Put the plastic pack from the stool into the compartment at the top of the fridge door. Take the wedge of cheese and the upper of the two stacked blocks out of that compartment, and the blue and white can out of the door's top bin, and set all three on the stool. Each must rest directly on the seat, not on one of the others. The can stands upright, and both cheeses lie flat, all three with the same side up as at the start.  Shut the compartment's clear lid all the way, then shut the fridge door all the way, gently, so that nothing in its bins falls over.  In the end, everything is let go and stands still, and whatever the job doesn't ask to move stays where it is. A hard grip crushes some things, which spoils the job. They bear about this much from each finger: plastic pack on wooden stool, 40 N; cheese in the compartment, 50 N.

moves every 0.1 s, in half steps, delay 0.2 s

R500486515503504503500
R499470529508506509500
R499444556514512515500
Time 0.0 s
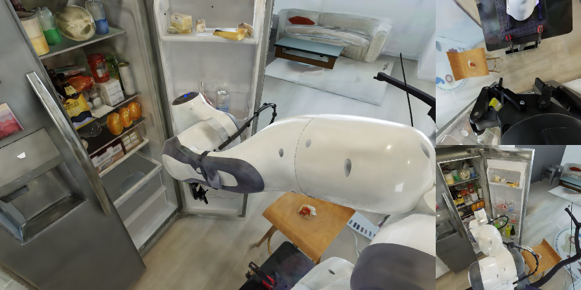C541 R503655362523597495417517447087e559558273

R501422578521518521500
R502402595526522525500
R501390605530526526500
R500384609532528526500
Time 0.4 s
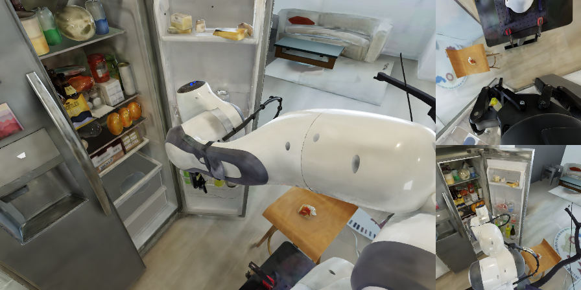C541 R503648370517598500414515452087e560558273

R499382611532528526500
R499382611530530524500
R499384613530530524500
R496384614531530522500
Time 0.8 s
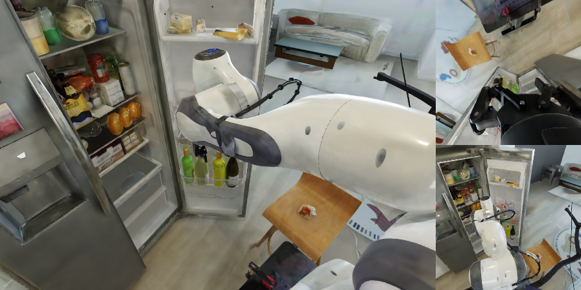C541 R503631386506599515407510466087e560558272

R495388620530532520500
R496390622530532518500
R497390627529532513500
R500388630533532508500
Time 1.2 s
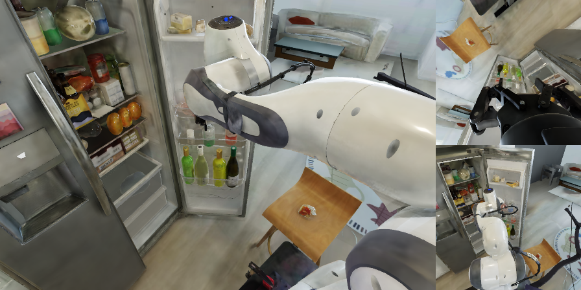C541 R503613401497595531402503481087e559558274

R502388630534534504500
R500386630535534500500
R496386629536534499500
R496384629537532497500
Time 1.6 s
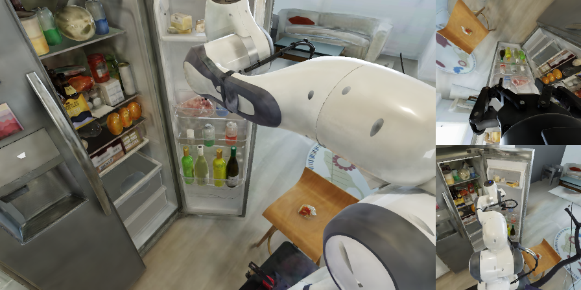C541 R503596418499588547400500497087e556557280

R495384630537532497500
R497382633537532495500
R497382633537532495500
R497384633535532494500
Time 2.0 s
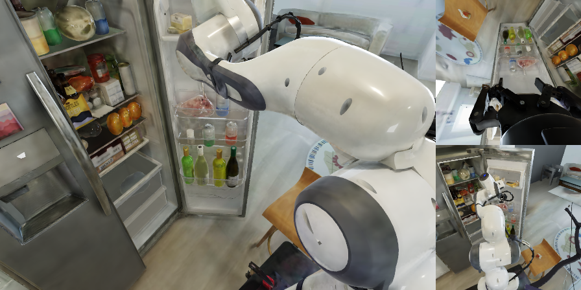C541 R503579435509578562401501513087e550557289

R498386629534532492500
R500398615530530492500
R500410602525528493500
R499432579518524495500
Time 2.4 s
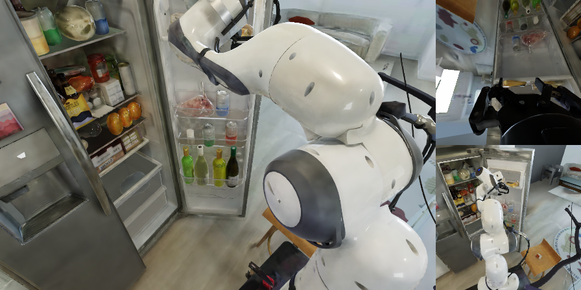C541 R503562452521564574404501527087e543560303

R496446560514518496500
R495466536507512498500
R498478520504510499500
R501486509502508499500
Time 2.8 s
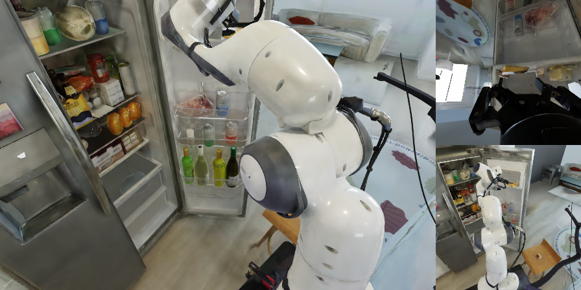C541 R503553463530556577407500536087e537565315

R503490503501506498500
R502494499
R502496499
hold
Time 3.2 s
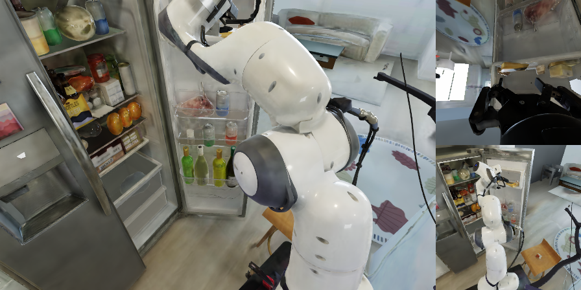C541 R503551465531555578407500538087e535567319

hold
hold
hold
hold
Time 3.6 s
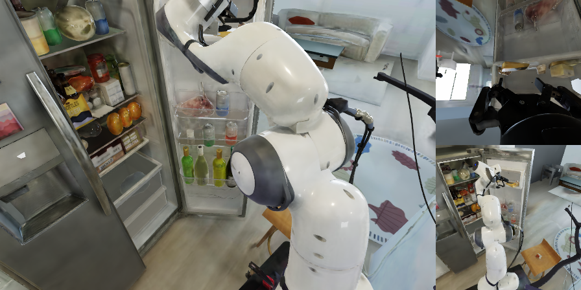C541 R503550465533555577408500539087e534568320

hold
hold
R501504502506504502500
R502506507510508501500
R502514515518514501500
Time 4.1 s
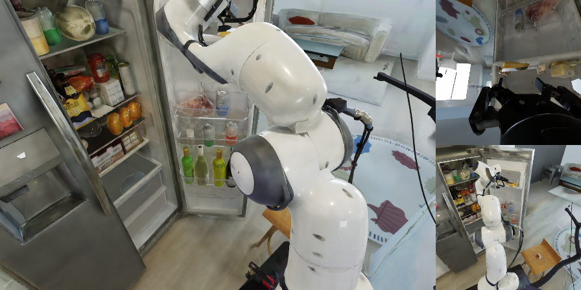C541 R503550465533554577408500540087e533568320

R502520521522516503500
R500526527529518503500
R501526532530518503500
R502528534533518502500
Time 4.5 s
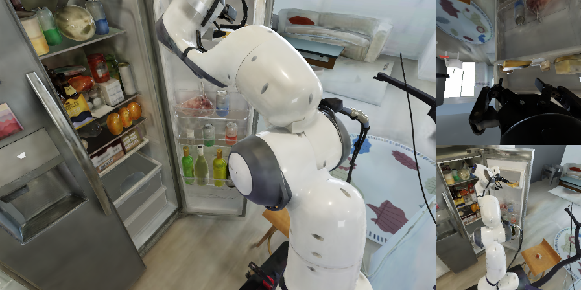C541 R504551467540548578412496548087e533569320

R502528534535518502500
R502528534535518502500
R500528534535518500500
R500526534534516500500
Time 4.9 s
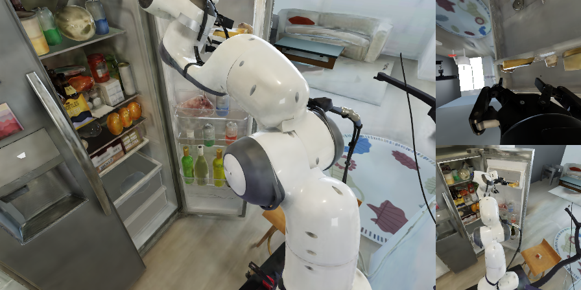C541 R505554471550535579419486557087e530570322

R500528534534516500500
R507528531527514500500
R512526529521510500500
R513520525515508500500
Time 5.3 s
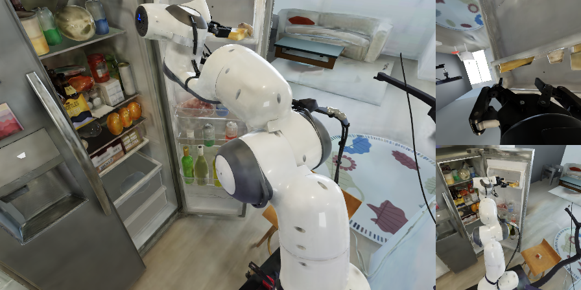C541 R505557477558520579425475561087e527573325

R512514521511506499500
R510508516507504498500
R509508513
R509510513
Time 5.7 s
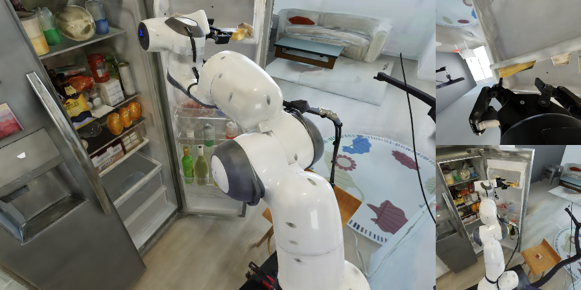C541 R506561480562514578428470562087e525576327

R510510514
R510510516
R509510513
R505508512
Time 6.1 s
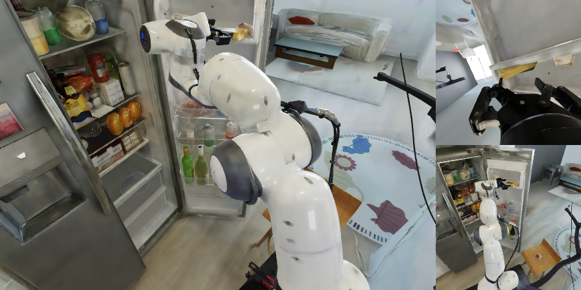C541 R507561481563512577429470563087e525577328

R503508509
R503506509
R503506509
R503506509
R501506509
R500504508
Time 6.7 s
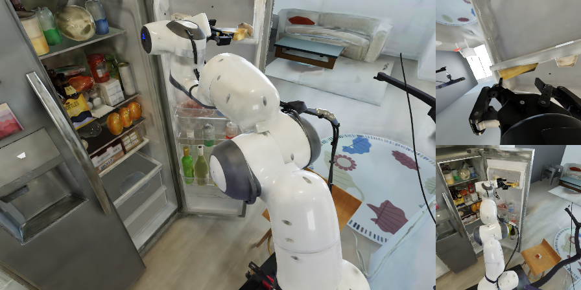C541 R508562482563512577429470563087e525577329

R498502506
R498500506
hold
hold
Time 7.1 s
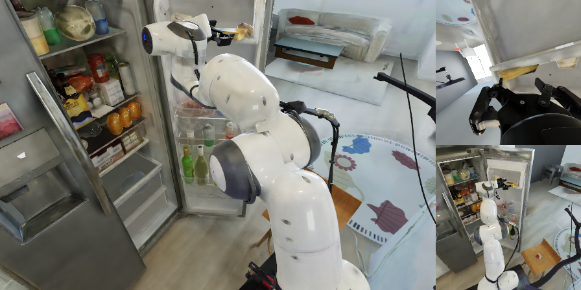C541 R508562483563512577428470563087e525577329

hold
hold
R506504508
R514504517
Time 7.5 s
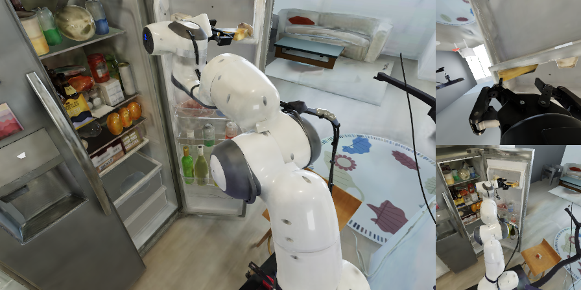C541 R508562483562512577428470563087e525578329

R521504527
R525504533
R526504537
R524502539
R519502539
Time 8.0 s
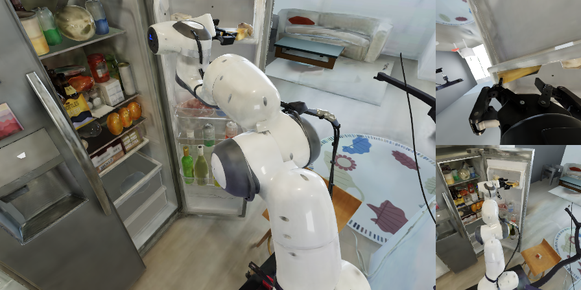C541 R511562487562511577428469562087e525579332

R514500542
R510500541
R509500540
R496502526492500500500
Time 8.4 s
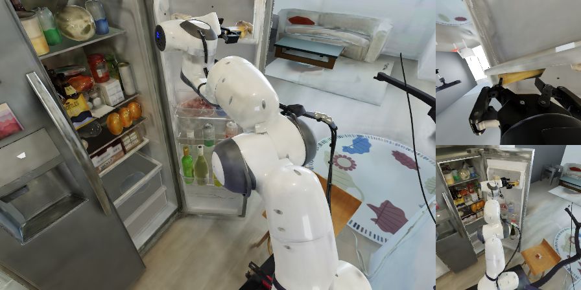C541 R515563492562512577428469562087e526583336

R484504512487498500500
R473504498481498500500
R470506489479498502500
R479508487478500497500
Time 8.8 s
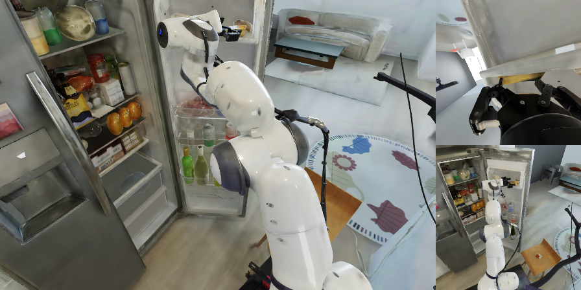C541 R515563496562513578428470562087e524589341

R491514489478500491500e487528515
R500518492479502487500
R506520494479502485500
R506520494479500485500
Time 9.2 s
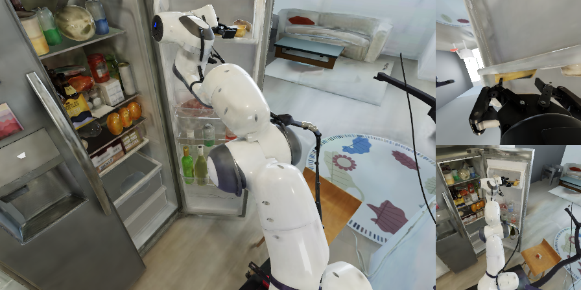C541 R511562495560517578425477562087e523593343

R507518492479500485500
R505516489479500485500
R505518489479500485500
R505518489479500485500
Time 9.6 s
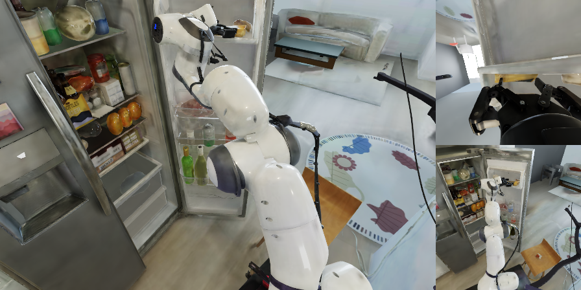C541 R511564496561518578423487563087e522594344

R505520489481500488500
R513518473481502494500
R520518456481504500500
R529516440482508505500
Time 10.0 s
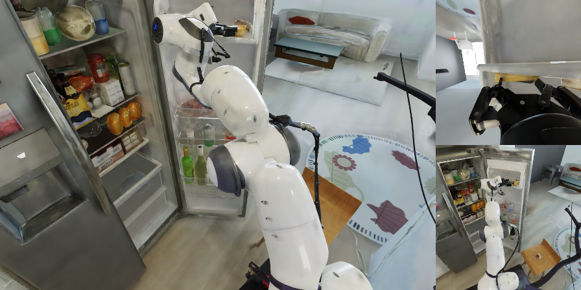C541 R511564496561518578422496562087e523594344

R534512425481508509500
R533512420481508509500
R529516421483508509500
R523520446485508508500
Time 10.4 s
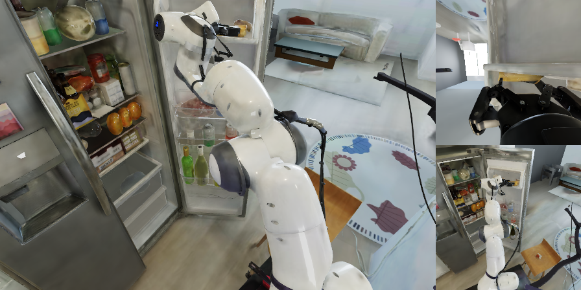C541 R514564492562521576423498563087e524588340

R516526469488506507500
R510528486490506505500
R508530494491506503500
R508530500491506503500
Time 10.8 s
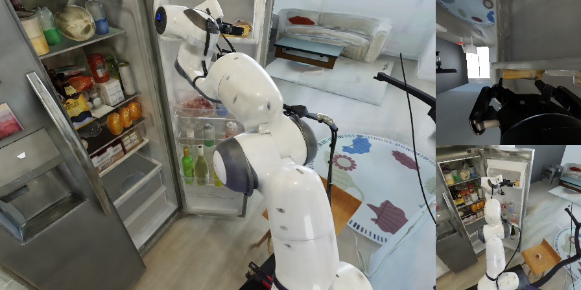C541 R517563488562525574424498564087e526583336

R511530505491506503500
R512530510491506501500
R511528512489504501500
R508524509489504501500
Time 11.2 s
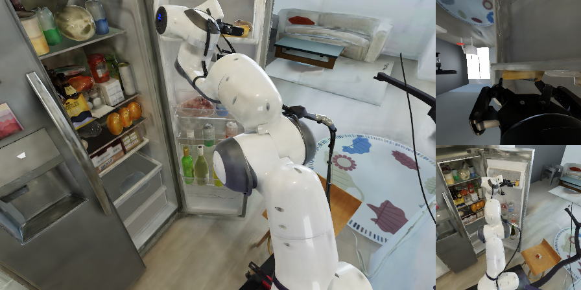C541 R517564489562526574424497565087e526584337

R506518502491504501500
R504512495491504501500
R501508490491504501500
R502508488491504501500
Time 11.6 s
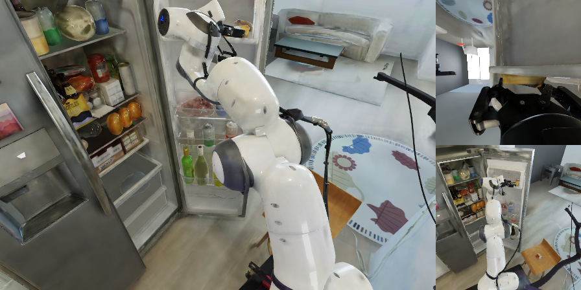C541 R518566492562526574424498565087e526587340

R502508488491504501500
R500508492494502500500
R501506496
R502506499
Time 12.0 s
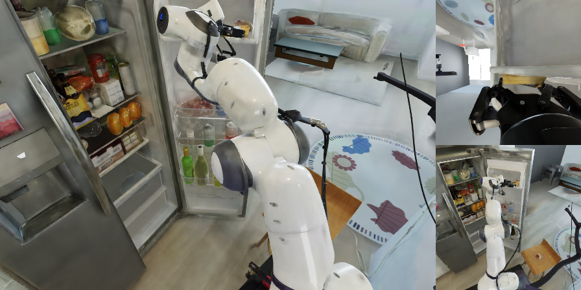C541 R518567491563528572425499566087e525588341

R502504499
hold
hold
hold
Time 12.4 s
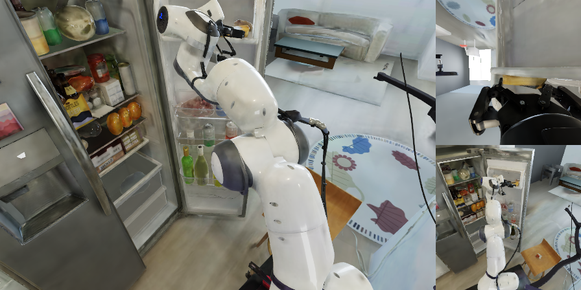C541 R518567491564529572425500566087e525589341

hold
R501500498500500500460
R501500498500500500460
R501500498500500500460
R501500498500500500460
R501500498500500500460
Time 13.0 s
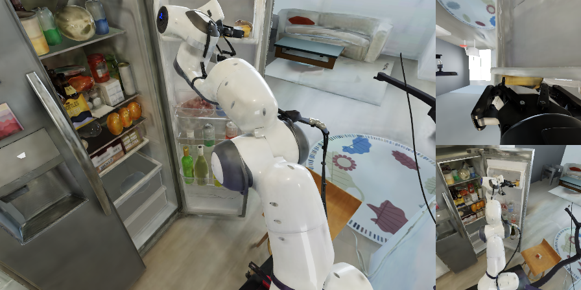C541 R518567491563529572425500566071e525589341

R501500498500500500460
R501500498500500500460
R501500498500500500460
R501500498500500500460
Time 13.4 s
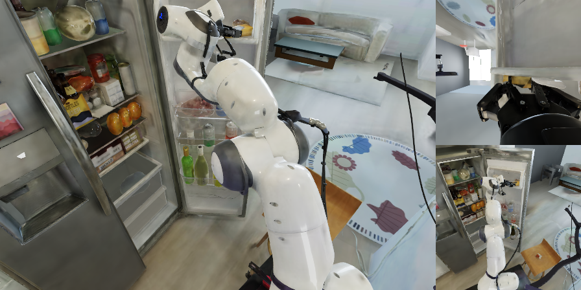C541 R518567491563529572425500566044e525588341

R501500498500500500460
hold
hold
hold
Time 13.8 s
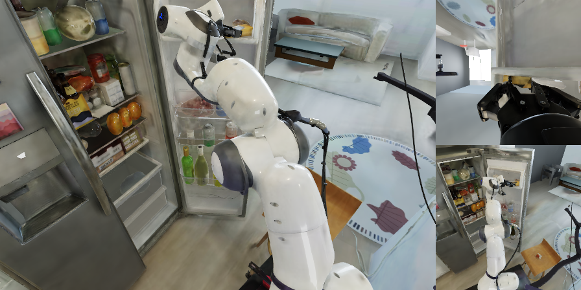C541 R518567491563529572425500566043e525588341

hold
R499488496
R497478491
R495470488
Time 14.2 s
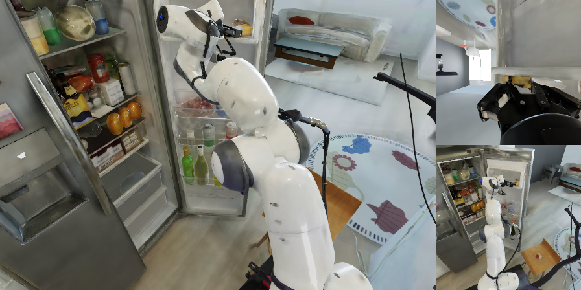C541 R518567491563529572425500566043e525588340

R496464486
R495468488
R496474493
R495480494
R497484497
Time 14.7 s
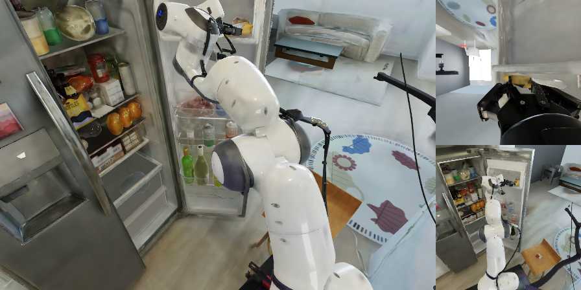C541 R518565489563529572425500566043e525587340

R497484497
R497484497
R496484499
R496486499
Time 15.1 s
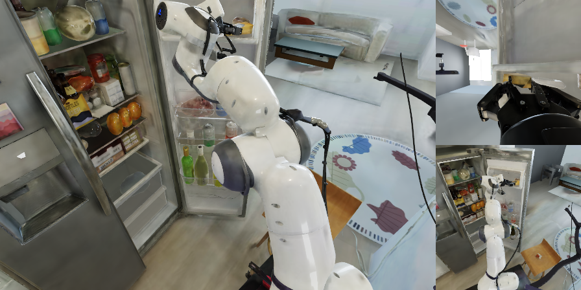C541 R518565489563529572425500566043e525587340

R497492503
R496498505
R498502506
R498504506
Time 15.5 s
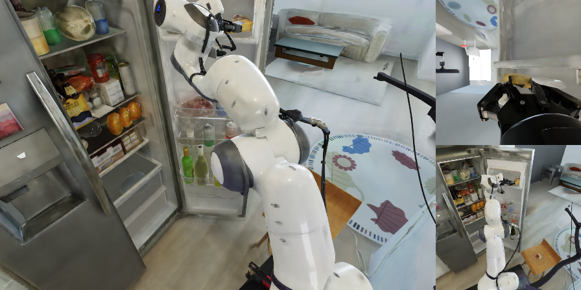C541 R518563488563529572425500566043e525587340

R501502502
hold
R502496499
R504496499
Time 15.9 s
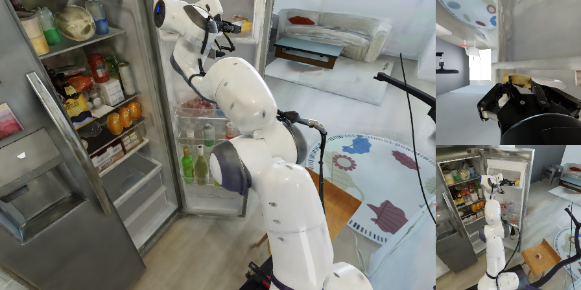C541 R517563489563529572425500566043e524589341

R502498499
hold
hold
hold
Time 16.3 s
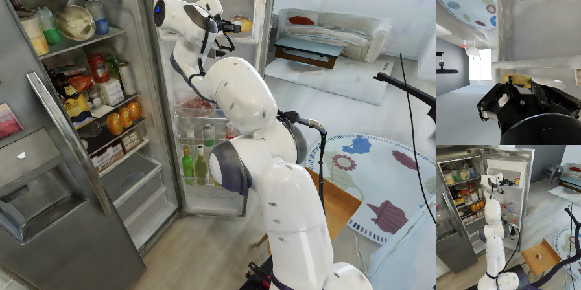C541 R517563489563529572425500566043e524589341

hold
R500498479
R498498458498500501490
R495496427497502503490
R492492403496502505490
R490494388496504505490
R493498379
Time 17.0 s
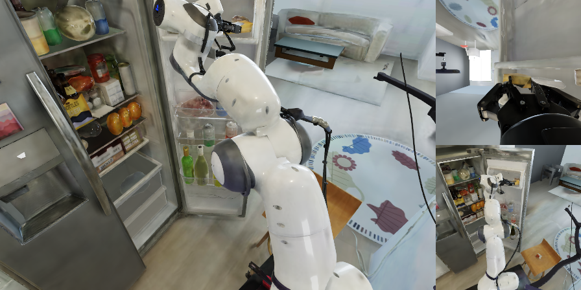C541 R517563485563531571425501566043e526584337

R496504377497504503490
R498510378
R503520382499502504490
R509530383499502504490
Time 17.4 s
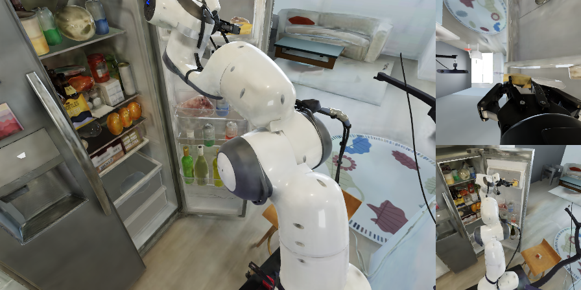C541 R515560471564535569426501568043e529573325

R522550396
R530564409501502502490
R540580433
R543588455
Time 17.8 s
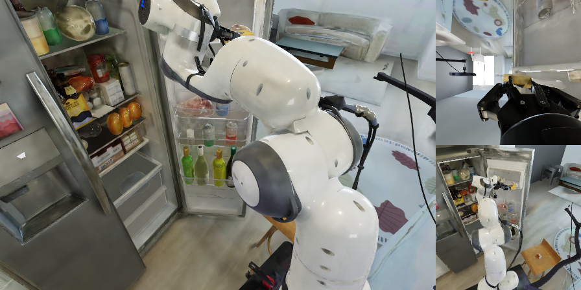C541 R516564458564538567427501568043e534565313

R542590471504500499490
R546590487506498500490
R547588496508498500490
R546584500508496500490
